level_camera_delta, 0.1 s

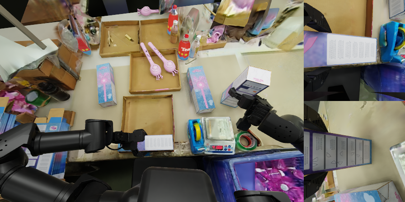R 455 732 329, 28 65 71, -93 0 37, 97. L -99 830 57, 46 89 -1, 3 -2 -100, 92. Camera 909, -7 93 36, 100 8 0

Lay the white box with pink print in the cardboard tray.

R500494500500500500467 L500496501501500500500
